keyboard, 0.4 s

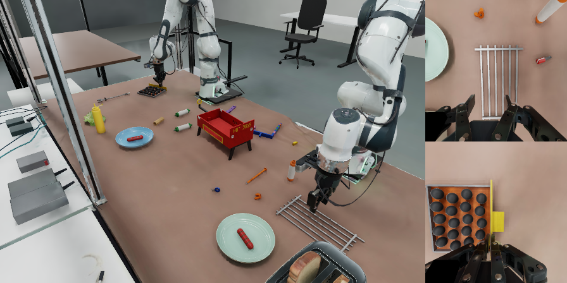R -391 761 1943, 1 100 2, 48 -2 88, 3. L 363 690 651, 0 100 0, 77 1 64, 60. Camera 806, 0 55 84, 100 0 0

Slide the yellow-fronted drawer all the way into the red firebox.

R> a37 r35 s23 i1 q9 x3 L> x1
